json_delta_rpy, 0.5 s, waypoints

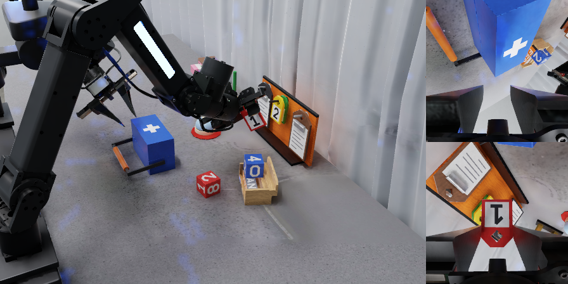R 526 -102 143, 82 31 -48, -56 61 -57, 43. L 278 38 129, 32 -75 -58, 86 -3 52, 33. Camera 23 -833 611, 41 74 -53, 87 -49 0

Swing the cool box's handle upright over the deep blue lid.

{"right": {"position": {"x": 10.0, "y": 7.3, "z": -1.3}, "rotation": {"roll": 6.5, "pitch": 2.8, "yaw": -9.2}, "grip": 0.39}, "left": {"position": {"x": -23.2, "y": 14.2, "z": -48.9}, "rotation": {"roll": 0.3, "pitch": -1.1, "yaw": 0.2}}}
